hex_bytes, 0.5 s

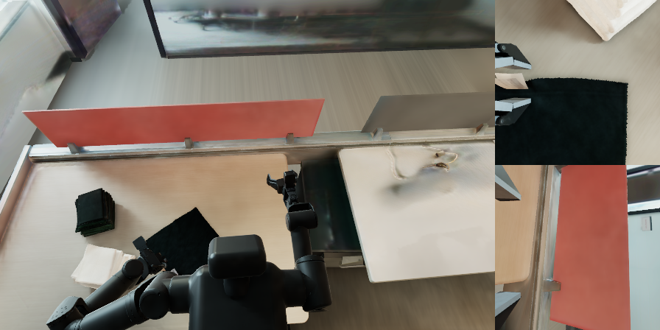R 151 1173 682, -20 28 94, 98 2 21, 107. L -427 1371 277, -10 99 10, 76 1 65, 41. Camera 1402, 0 85 52, 100 0 0

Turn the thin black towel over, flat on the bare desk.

8008008008008008000007DB80B88B8008008009B1
